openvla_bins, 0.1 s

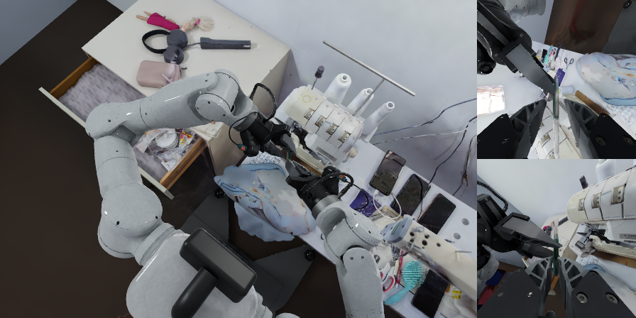R 138 14 770, -36 -62 69, 77 22 60, 9. L 134 -15 779, 70 52 49, -64 14 76, 30. Camera 1044, 0 -31 -95

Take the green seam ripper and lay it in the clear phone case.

128 128 128 128 128 128 0 128 128 127 128 128 128 99
